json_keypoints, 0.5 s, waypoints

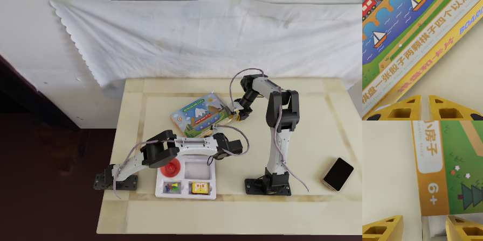R 367 -241 30, -29 30 -91, 87 48 -12, 35. L 224 -87 38, 66 13 -74, -11 -96 -27, 4. Camera -160 28 935, 48 3 -88, 4 -100 -1
{"right": {"points": [401.2, -277.5, 138.8, 343.0, -254.4, 32.8, 390.5, -228.3, 26.5]}, "left": {"points": [145.0, -102.5, 126.6, 223.1, -98.3, 34.8, 225.7, -75.2, 41.2]}}

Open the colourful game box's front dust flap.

{"right": {"points": [402.0, -277.3, 139.4, 344.5, -254.3, 33.1, 391.3, -228.4, 27.1]}, "left": {"points": [148.4, -102.9, 132.3, 228.0, -99.1, 41.8, 230.0, -76.8, 47.4]}}
